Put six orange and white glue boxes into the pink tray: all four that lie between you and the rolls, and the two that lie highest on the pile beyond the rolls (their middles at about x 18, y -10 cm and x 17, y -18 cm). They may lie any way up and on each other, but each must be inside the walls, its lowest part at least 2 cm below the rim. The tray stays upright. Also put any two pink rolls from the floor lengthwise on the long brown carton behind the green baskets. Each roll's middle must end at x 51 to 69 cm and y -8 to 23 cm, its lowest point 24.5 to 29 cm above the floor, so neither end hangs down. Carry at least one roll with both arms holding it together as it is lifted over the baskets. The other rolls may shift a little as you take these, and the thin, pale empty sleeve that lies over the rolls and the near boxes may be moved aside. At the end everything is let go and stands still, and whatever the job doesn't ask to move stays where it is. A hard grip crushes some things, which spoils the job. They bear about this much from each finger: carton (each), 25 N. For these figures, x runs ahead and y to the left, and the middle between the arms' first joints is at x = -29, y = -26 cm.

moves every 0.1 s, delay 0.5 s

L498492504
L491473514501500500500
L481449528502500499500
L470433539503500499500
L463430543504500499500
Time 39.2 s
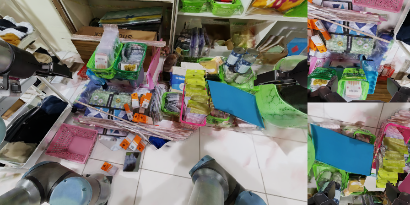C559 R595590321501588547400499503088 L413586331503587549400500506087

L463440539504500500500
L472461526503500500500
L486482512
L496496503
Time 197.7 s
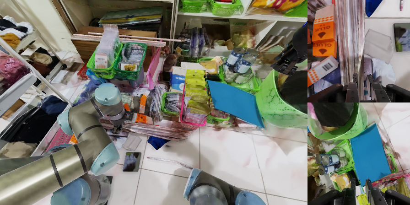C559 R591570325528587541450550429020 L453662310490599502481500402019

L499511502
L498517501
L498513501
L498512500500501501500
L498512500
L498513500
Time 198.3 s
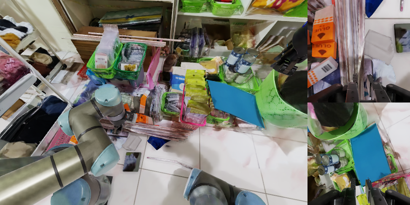C559 R591570325528587541450550429020 L454663310490600502481500402019

L499512500
L499508500
L499506500
L499504500
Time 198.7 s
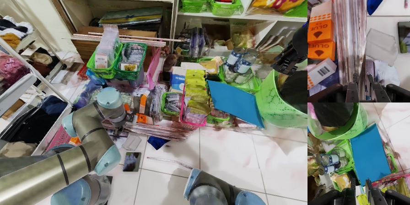C559 R591570325528587541450550429020 L453668310490599502480500402019

L499505500
L498503499
L499502499
L499501499499500500483
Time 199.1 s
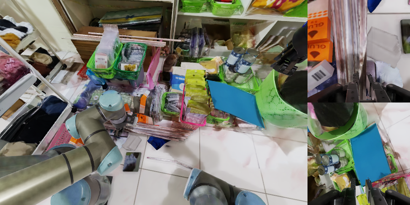C559 R591570325528587541450550429020 L453671310490599502480500402019

L499501500499500500483
L499500500500500500484
L500500500500500500490
L500500499500500500490
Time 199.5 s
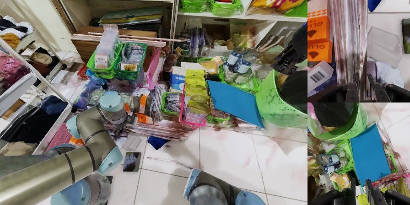C559 R591570325528587541450550429020 L453672310490599503480500402019

L500501499499500500490
hold
hold
hold
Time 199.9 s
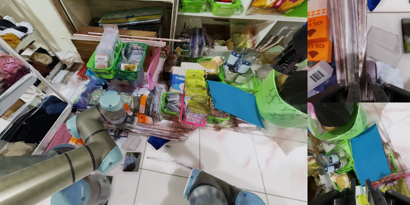C559 R591570325528587541450550429020 L453672310490599502480500402012

hold
L500494499
L500488499
L500483498
L500483498
L500483497
L501484498
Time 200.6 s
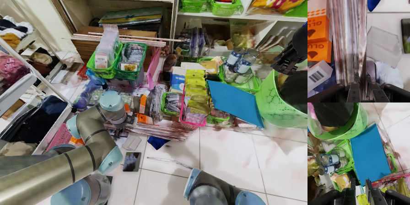C559 R591570325528587541450550429020 L453673310490599502480500402012

L501490498
L501496499
hold
hold
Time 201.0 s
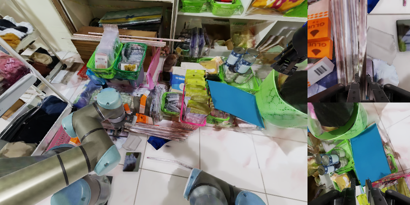C559 R591570325528587541450550429020 L452667309490599502480499402012

hold
L502496502
L505483510501500499490
L511463520501500498490
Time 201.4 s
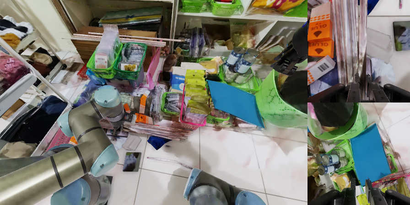C559 R591570325528587541450550429020 L452664309490599502480500402012

L513444529502500497490
L513428535502500496490
L509417538502500496490
L504409538502500495490
L498407535502500496490
L492409530503500496490
L488416524503500497490
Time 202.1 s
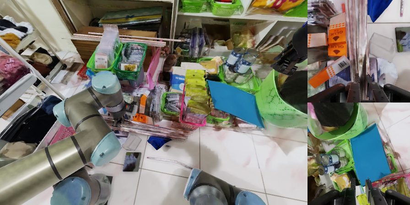C559 R591570325528587541450550429020 L456649316493600503480502402012

L486428517503500497490
L487445511502500498490
L491465506
L495485503
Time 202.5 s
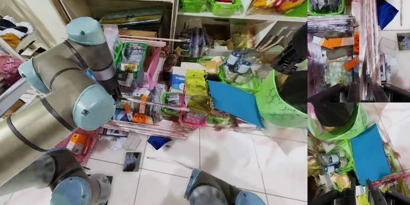C559 R591570325528587541450550429020 L457617329498600506480505402012

L499496501
hold
hold
hold
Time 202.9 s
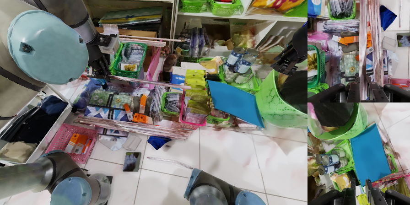C559 R591570325528587541450550429020 L453592335501600509480509402012

hold
L502498505501500499490
L507494517
L514489536503500498490
L520484556504500498490
L524483574506500497490
L526483590507500497490
L526488603508500497490
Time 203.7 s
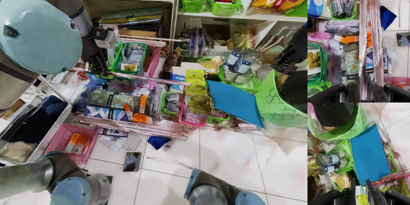C559 R591570325528587541450550429020 L453589337502600510480510402012

L523494613509499497490
L517502620510499498490
L510511623510499498490
L503519621510499499490
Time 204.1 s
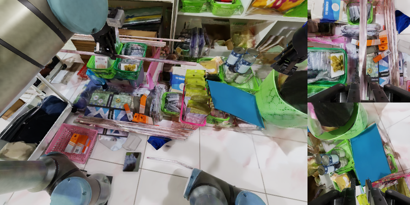C559 R591570325528587541450550429020 L460584358505599515481516403012

L496527616510499499490
L490532607509499500490
L484535596508499500490
L481535581507499500490
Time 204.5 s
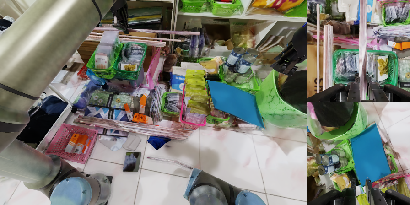C559 R591570325528587541450550429020 L468582399508596526482528406012

L481532564507499500490
L484526547505500500490
L489516528503500500490
L494507513
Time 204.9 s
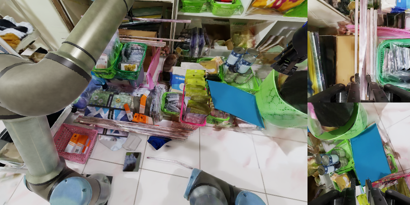C559 R591570325528587541450550429020 L468590436509593537483538409012

L498502503
hold
hold
hold
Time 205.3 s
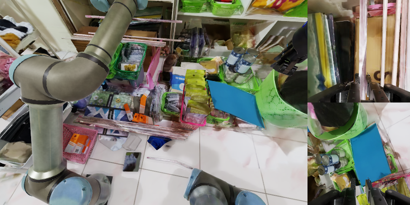C559 R591570325528587541450550429020 L461602462509589545484546412012

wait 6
L500506500499500501490
L500512500498500501490
L500517500497500501490
L501518500496500501490
L501518500496500501490
L500516500496500500490
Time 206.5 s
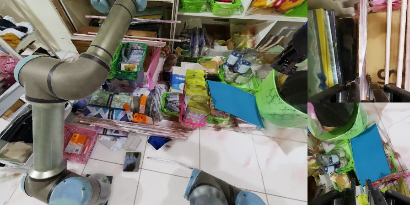C559 R591570325528587541450550429020 L460604464509589545484546413012

L500515499497500500490
L500513499
L500513499497500501490
L501514500497500501490
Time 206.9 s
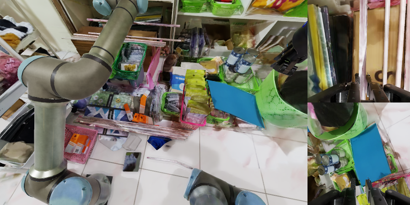C559 R591570325528587541450550429020 L460609464507591542483542411012

L501515500496500501490
L501517500497500500490
L501516499497500500490
L500513499497500500490
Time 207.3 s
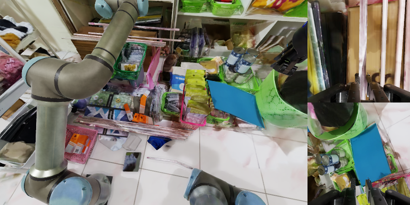C559 R591570325528587541450550429020 L460615464507592539483539410012

L500510500
L500506500
L500504500
L500504500
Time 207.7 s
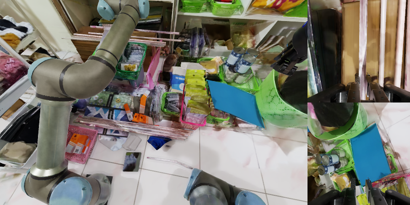C559 R591570325528587541450550429020 L460620464506594535483535408012

L500500500501500500514
L500499499501500500506
L500498499500500500506
hold
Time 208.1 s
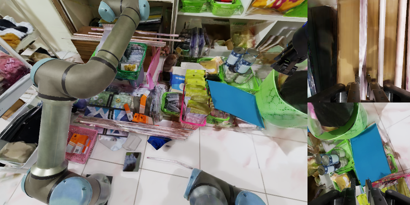C559 R591570325528587541450550429020 L460625464506595532483533407012

hold
hold
hold
hold
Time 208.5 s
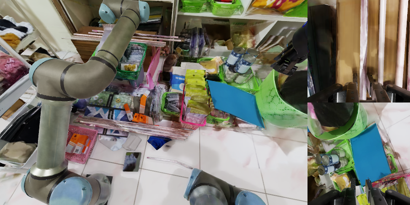C559 R591570325528587541450550429020 L460625464506594533483533407020

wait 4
L500494498
L500488497
L500483495
L500482495
L500483495
L500488497
L501489497
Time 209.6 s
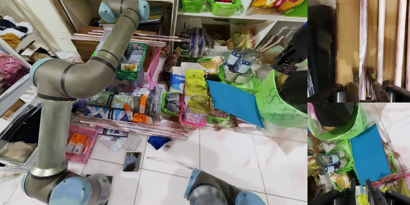C559 R591570325528587541450550429020 L460625464506595532483533407018

L500488496
L500490497
L500495499
hold
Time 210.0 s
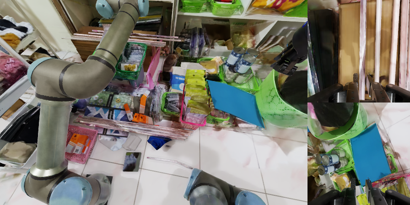C559 R591570325528587541450550429020 L460619462506595532483533407018

hold
L503492494
L511472477
L519447453
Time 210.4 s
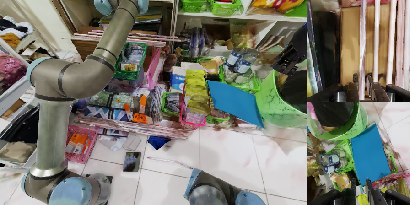C559 R591570325528587541450550429020 L460615461506595532483533407018

L523428429
L521421413
L516425404
L509436407
L503453421
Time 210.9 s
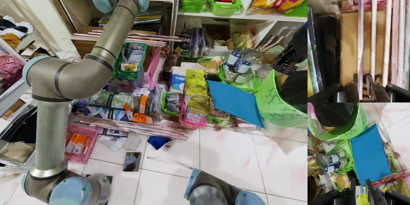C559 R591570325528587541450550429020 L462610456506594532483533407018

L500471448
L499489477
L500498495
hold
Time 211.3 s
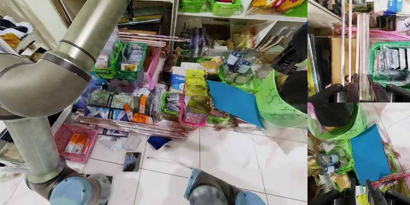C559 R591570325528587541450550429020 L469582425506594532483533407018

hold
hold
hold
hold
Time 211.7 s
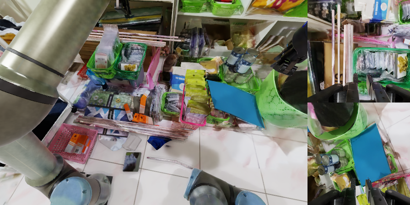C559 R591570325528587541450550429020 L470572408506594532483533407018

hold
hold
hold
hold
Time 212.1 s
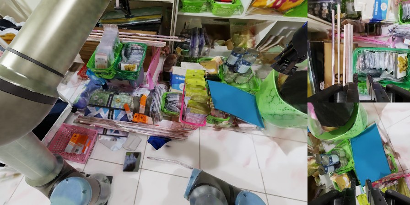C559 R591570325528587541450550429020 L470572408506594532483533407018

hold
hold
hold
hold
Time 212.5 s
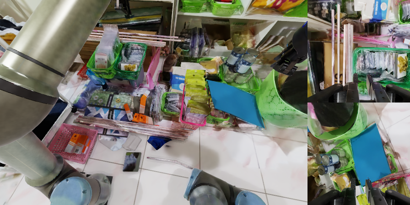C559 R591570325528587541450550429020 L470572408506594532483533407018

done
